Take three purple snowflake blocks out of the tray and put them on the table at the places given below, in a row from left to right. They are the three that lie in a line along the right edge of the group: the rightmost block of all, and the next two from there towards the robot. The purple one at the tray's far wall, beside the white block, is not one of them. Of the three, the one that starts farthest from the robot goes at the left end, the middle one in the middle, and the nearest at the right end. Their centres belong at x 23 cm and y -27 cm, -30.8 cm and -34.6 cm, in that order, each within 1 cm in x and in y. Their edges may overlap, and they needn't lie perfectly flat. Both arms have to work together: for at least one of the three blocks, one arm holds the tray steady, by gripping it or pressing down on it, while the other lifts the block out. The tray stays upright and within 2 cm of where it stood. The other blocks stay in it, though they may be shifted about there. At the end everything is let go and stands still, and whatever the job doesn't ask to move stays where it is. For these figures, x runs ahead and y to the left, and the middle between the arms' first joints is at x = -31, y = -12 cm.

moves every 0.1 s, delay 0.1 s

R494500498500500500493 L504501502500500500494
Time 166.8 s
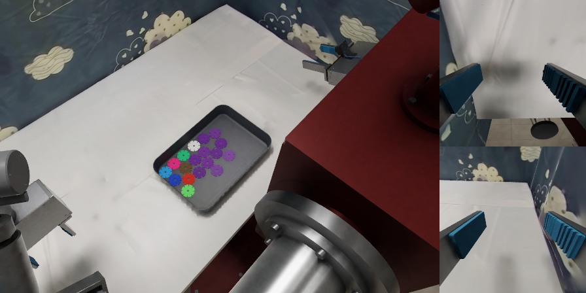C559 R565669425432538563568500573074e661632331 L420667292500600501568499574074e439637254

R491503497500500499494 L507501504500500500494
R480503491498499496491 L514501509501500500492
R472504486496499493493 L520502512501500500494e502502501
R464504479492497489491e487536545 L529503517502500500492e504503503
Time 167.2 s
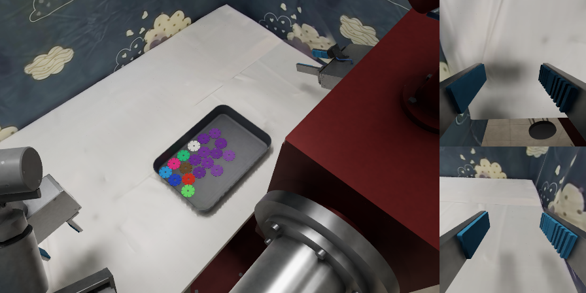C559 R558670422433543561567500574064e656637333 L425668296500600502567498574065e441639256

R459504473489496485493e466552563 L535503520503500500493
R461503471489495481491 L540504523503500499491
R460501467487494481493e388544520 L541504525504500499493
R461500463485495483491e386526526 L542503525505500499492e510505510
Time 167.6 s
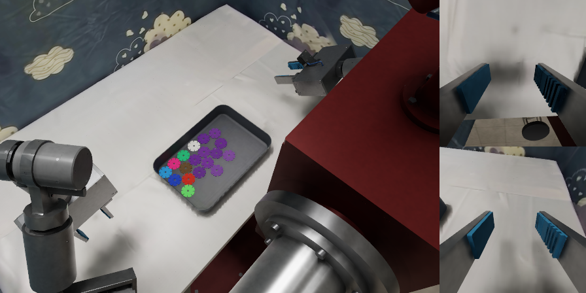C559 R542672410443566549562496578052e635654348 L441669305501600506567495574053e446642261

R463500463486495483493 L542504525505500498494e507503508
R464501458487495483491 L540505524504501499492
R463501452487496483493 L539505524505500499493
R466504448489497486500e445484535 L535506522504500499500
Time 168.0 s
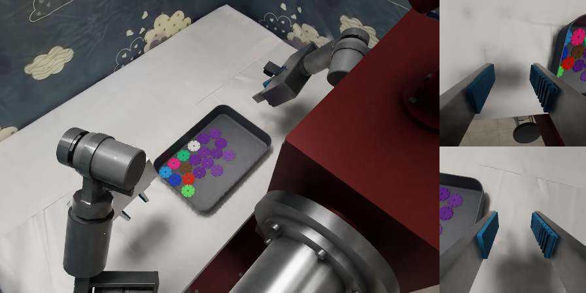C559 R526672392459587529555498584040e593657355 L458671316502599512566489574042e452644267

R469505449492497488500 L532507519503500499500e509502507
R474507452495497491500 L526506516e506501505
R477507456497498495500e474484522 L522507513502501500500
R484508463498499497500 L517506511
